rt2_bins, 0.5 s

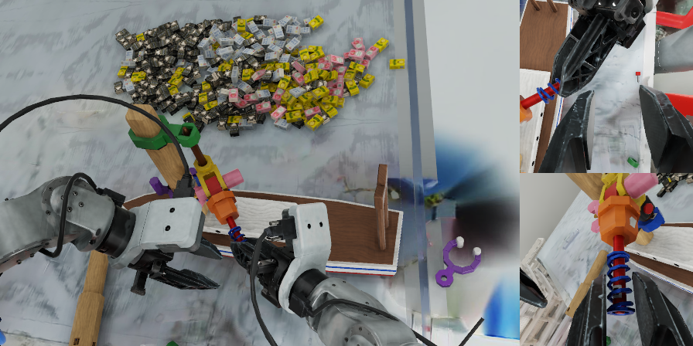R 270 -16 151, 57 79 -22, 49 -54 -69, 17. L 219 3 192, 2 -63 -78, -100 -1 -1, 29. Camera 0 -198 717, 53 25 -81, 14 -97 -21

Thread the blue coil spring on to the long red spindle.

0 128 130 127 128 128 128 255 128 128 128 128 128 128 162
